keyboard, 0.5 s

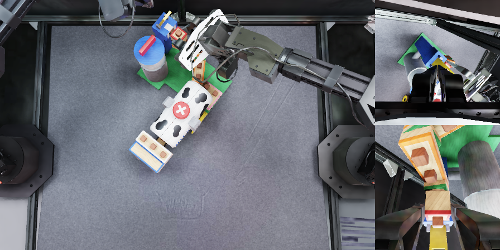R -19 701 313, -51 77 38, -61 -1 -79, 31. L -88 633 364, 44 89 -12, 89 -42 17, 0. Camera 844, 0 99 12, 100 0 0

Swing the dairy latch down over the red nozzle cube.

R> a4 f2 w2 x31 L> d1
